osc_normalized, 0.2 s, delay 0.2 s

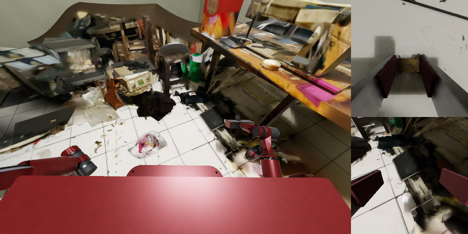R 628 -428 322, 73 -1 -68, 0 -100 0, 92. L 338 727 18, 30 26 -92, 67 -75 0, 33. Base. Camera 96 -1 1050, 61 0 -79, 1 -100 1

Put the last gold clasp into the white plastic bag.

[0.000, 0.000, 0.000, 0.000, 0.000, 0.000, -1.00, 0.082, -0.191, 0.203, -0.004, 0.001, 0.000, 0.68, 0.000, 0.000, 0.000]
